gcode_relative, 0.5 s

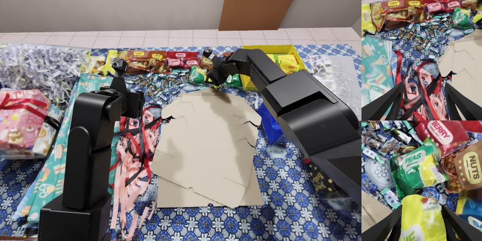R 738 -109 44, 41 36 -84, 80 -59 14, 53. L 522 167 167, 69 -15 -70, -21 -98 0, 59. Base. Camera 220 24 557, 50 0 -87, 0 -100 0

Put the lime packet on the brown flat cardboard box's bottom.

T1 G91 G1 X-32.7 Y-1.2 Z36.1 A0.3 B-0.6 C0.5 S47.0
T2 G91 G1 X0.0 Y0.0 Z0.0 A0.0 B0.0 C0.0 S59.5
M100 (base) 0.2 0.0 0.1
